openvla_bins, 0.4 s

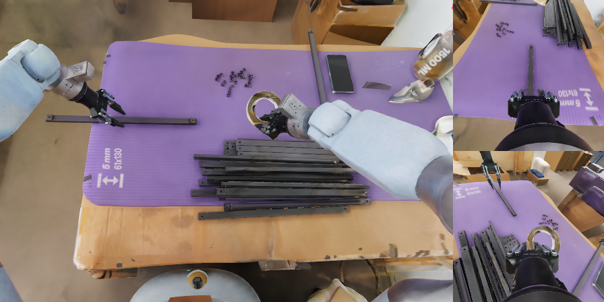R 98 -86 863, -42 -11 90, 53 -83 15, 23. L -335 -102 914, 37 34 87, 7 92 -39, 46. Camera 863, 9 -39 -91

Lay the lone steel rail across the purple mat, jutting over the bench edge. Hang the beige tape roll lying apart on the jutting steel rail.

100 143 114 152 111 112 31 137 118 86 125 132 114 114
